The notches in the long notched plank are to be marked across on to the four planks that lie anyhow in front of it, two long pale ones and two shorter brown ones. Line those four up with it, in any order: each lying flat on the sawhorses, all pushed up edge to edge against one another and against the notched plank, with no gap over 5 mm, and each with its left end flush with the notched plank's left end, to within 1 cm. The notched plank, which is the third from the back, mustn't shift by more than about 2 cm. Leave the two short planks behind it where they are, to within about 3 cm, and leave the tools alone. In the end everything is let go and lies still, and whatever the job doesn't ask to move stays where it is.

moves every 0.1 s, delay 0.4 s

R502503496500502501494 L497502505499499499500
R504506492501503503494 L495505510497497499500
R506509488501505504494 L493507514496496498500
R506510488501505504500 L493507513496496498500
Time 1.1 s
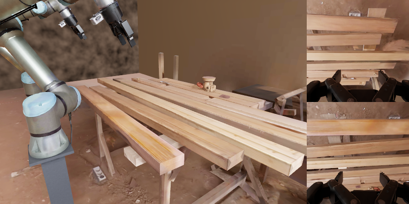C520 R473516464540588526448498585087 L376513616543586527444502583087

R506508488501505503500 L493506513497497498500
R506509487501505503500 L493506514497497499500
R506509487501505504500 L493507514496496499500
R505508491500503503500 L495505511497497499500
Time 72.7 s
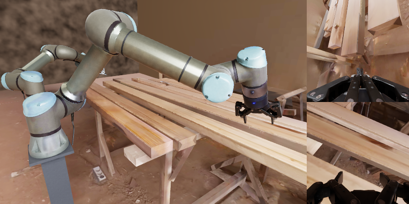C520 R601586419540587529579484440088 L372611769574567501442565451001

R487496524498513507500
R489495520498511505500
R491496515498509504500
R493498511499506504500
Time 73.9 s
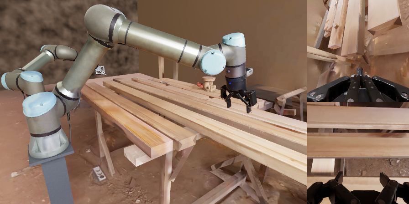C520 R592583439528595513555495417088 L372611769574567501442565451001

R499517500505499494460 L502502499
R499514500504499494476 L502502499
R499513500504499494460 L502502499
R500513500504499494460 L503501500
R500516500505499494460 L503501499
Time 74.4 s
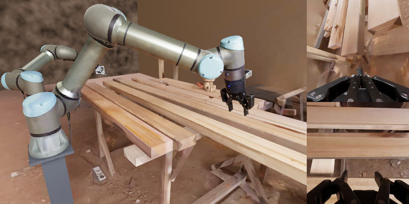C520 R592585439531594516556496417060 L372611769574567501442565451001

R499514501504500494476 L503502499
R501514501502500497492 L506505499
R503514502 L510507500
R506514503 L513511500
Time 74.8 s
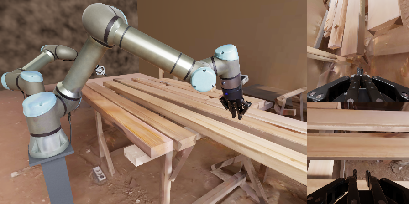C520 R592591439539589522556496417008 L373612769574567501442565451001

R506515504 L513511501
R507516504 L513511501
R507515503 L513511501
R505512503 L510508500
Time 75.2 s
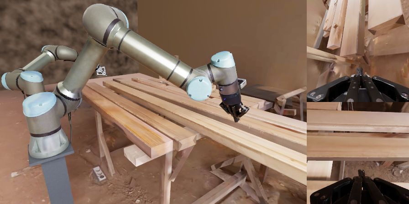C520 R592594439542588523556495417001 L375614768574567501442565451001

R504512503 L510508500
R505513503 L511509500
R506516503 L513512500
R507515503 L513511501
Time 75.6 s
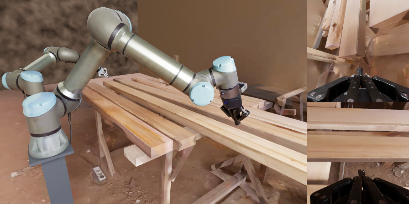C520 R594598440542588523556495417001 L379618769574567501442565451001

R506515504 L513511501
R506515504 L514511501
R504512503 L510508500
R505512503 L510508500
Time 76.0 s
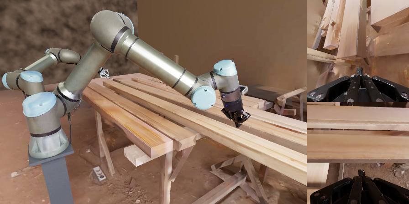C520 R596603442542588523556495417001 L384622769574567501442565451001

R505513503 L510509500
R506516503 L513511500
R506516503 L513511500
R506515504 L513511500
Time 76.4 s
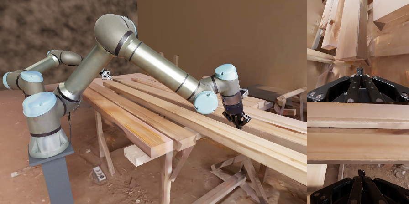C520 R598606442542588523556495417001 L387625769574567501442565451001

R506515504 L513511501
R504512503 L510508501
R505513502 L510508501
R505513503 L511509500
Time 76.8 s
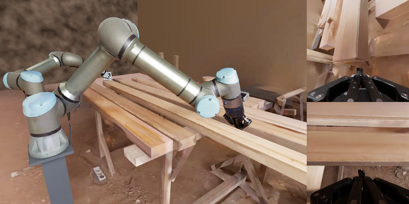C520 R600610444542588523556495417001 L392629769574567501442565451001

R506516504 L513511500
R506515504 L513511500
R506516504 L513511500
R506515503 L513511500
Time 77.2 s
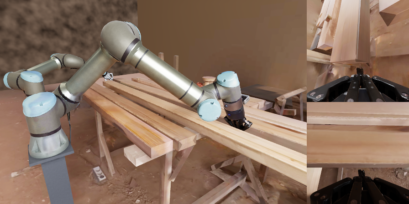C520 R602614445542588523556495417001 L396632769574567501442565451001

R504513503 L510509500
R503508501 L507503499
R502504501 L504498498
R502502500 L503496496
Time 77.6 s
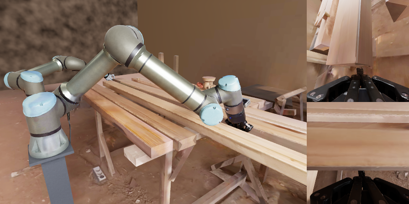C520 R604618446542588523556495417001 L400635769574567501442565451001

R502502500 L503493497
R502502500 L504492497
R503502500 L504492498
R502503500 L503492497
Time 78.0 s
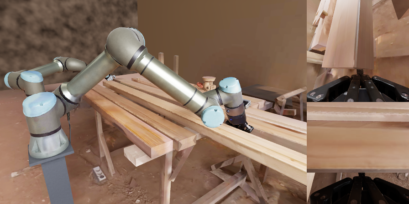C520 R605619446542588523556495417001 L402638768574567501442565450001

R502503500 L504492497
R502502500 L505491496
R503502501 L507490496
R504502500 L509490496
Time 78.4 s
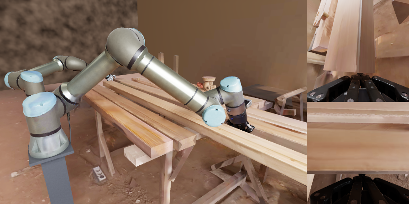C520 R606618446542588523556495417001 L402636767574567501442565450001

R504502500 L510490497
R504502499 L511491498
R505501498 L511491498
R506501496 L513491497
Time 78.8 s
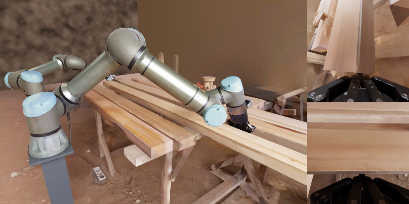C520 R607618446542588523556495417001 L402636766573568502442564450000

R507501496 L514492497
R508501495 L514492496
R508501495 L515491497
R509501495 L515492496
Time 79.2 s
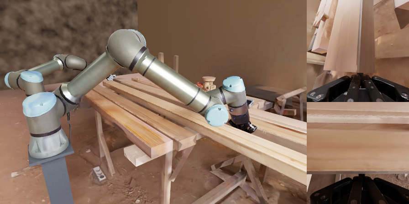C520 R608618445542588523556495417001 L404636766574568501442564450000

R508501495 L515491497
R509500495 L514492496
R508500495 L514492496
R509500495 L515492496
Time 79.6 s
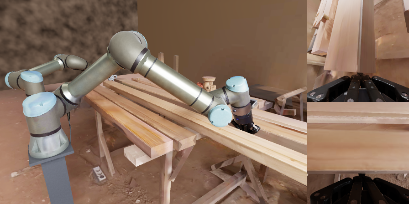C520 R610618443542588523556495417001 L407635765574568501442564450000

R509501495 L515491497
R509501495 L515491497
R508501495 L514491497
R508500495 L514492497
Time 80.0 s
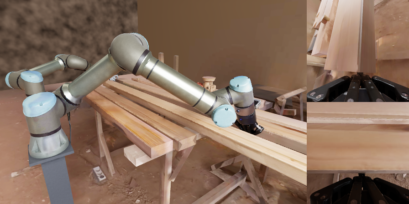C520 R613617441541588523556495417001 L410636764574568501442564450000

R509500495 L514492496
R509500495 L515492496
R509501495 L515493496
R508501495 L515491497
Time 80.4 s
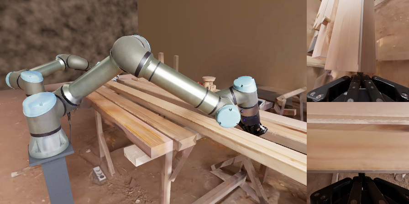C520 R616617439541588523556495417001 L413635763574568501442564450000

R509501495 L515492496
R508500495 L514493496
R509500494 L514494496
R508500495 L514494496
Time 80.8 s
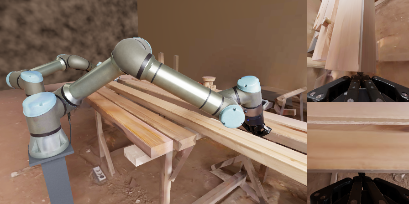C520 R619616437542588523556495417001 L417635762574568502442564450000

R509501495 L515493496
R508501496 L513494496
R507501496 L512495497
R504504498 L508497499
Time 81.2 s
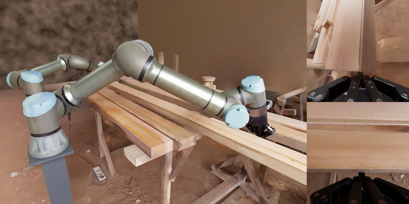C520 R621616435541588523556495417001 L420634761574568502442564450000

R502507499 L505499501
R501509499 L502500502
R500511499 L501501502
R499512499 L499501503
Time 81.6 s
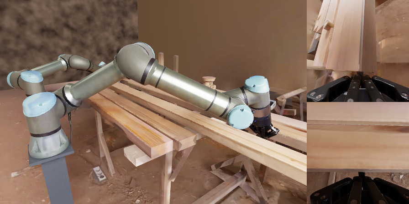C520 R624615433541588523556495417001 L423634760574568502442564450000

R499512499 L498502503
R499510499 L493499502
R499507499 L490493501
R499505500 L487489500
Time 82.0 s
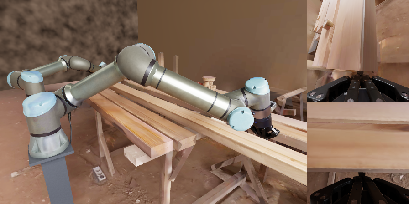C520 R624617433542588523556495417001 L424635761574567501442565451000

R499505500 L488484501
R500505500 L487485500
R500505500 L487485500
R500504500 L490488500
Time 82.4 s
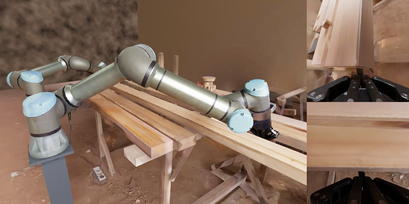C520 R624618433542588523556495417001 L421635761574567501442565450001

R500502500 L491488501
R500502500 L490488501
L487485500
L487486500
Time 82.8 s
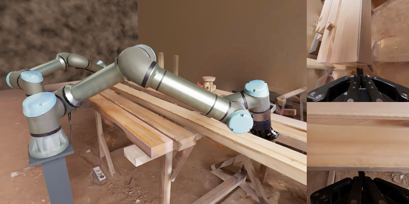C520 R624619433542588523556495417001 L416630761574567501442565451001

L488485500
L488485500
L490488500
L490488500
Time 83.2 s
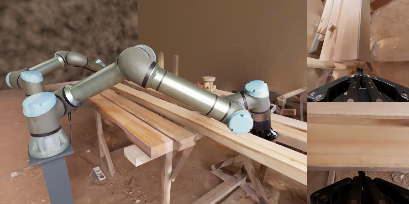C520 R624620433542588523556495417001 L412627761574567501442565451001

L489488501
L488485500
L487485500
L488486500
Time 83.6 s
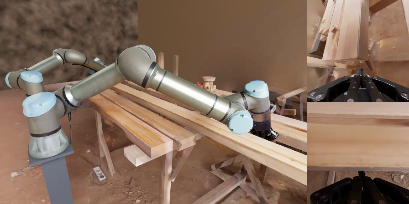C520 R624620433542588523556495417001 L409624761574567501442565451001

L489487500
L491488500
L491489500
L492490500
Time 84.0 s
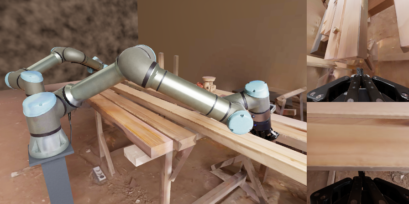C520 R624620433542588523556496417001 L405620761574567501442565451001

L492491500
L493491500
L494491500
L495492500
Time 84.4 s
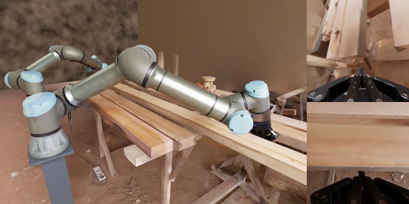C520 R624620433542588523556496417001 L401616761574567501442565451001

L495493500
L495493501
L496493500
L496493500
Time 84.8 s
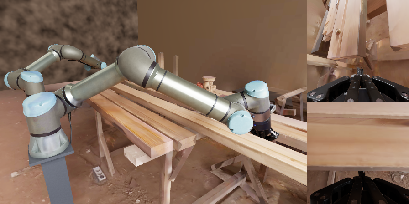C520 R624620433542588523556496417001 L399615761574567501442565451001

L496493500
L497494501
L497495500
L498495500
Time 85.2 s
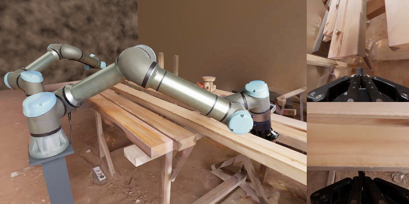C520 R624620433542588523556496417001 L398613761574567501442565451001

L497494500
L498494501
L497495500
L498495500
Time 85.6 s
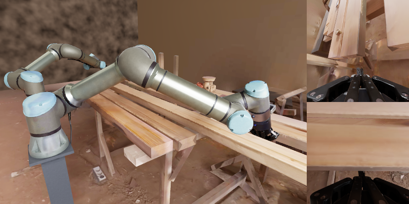C520 R624620433542588523556496417001 L397613761574567501442565451001

L497494500
L498494501
L497495501
L498495500
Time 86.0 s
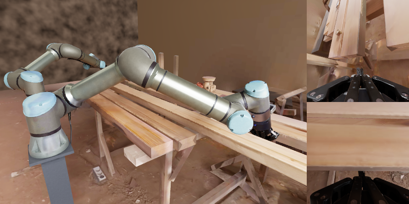C520 R624620433542588523556496417001 L396612760574567501442565450001

L498495500
L499495500
L499496501
L499496501
